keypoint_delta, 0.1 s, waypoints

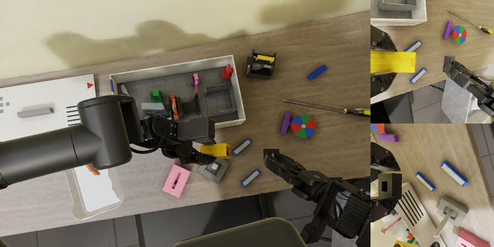R 235 873 51, -46 72 52, -85 -53 -3, 41. L 66 834 69, 63 76 -12, -3 -13 -99, 33. Camera 990, 0 99 17, 100 0 0

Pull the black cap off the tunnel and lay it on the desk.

R508508497479483499547530501 L501500500499504533498495468
